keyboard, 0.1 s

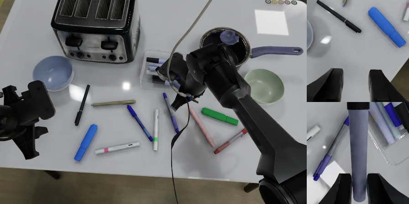R 99 572 292, -2 98 18, 67 -12 73, 15. L -274 508 181, 4 95 31, 38 27 -89, 26. Camera 692, 0 91 42, 100 0 0

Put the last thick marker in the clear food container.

R> r1 w11 i1 q4 l1 x15
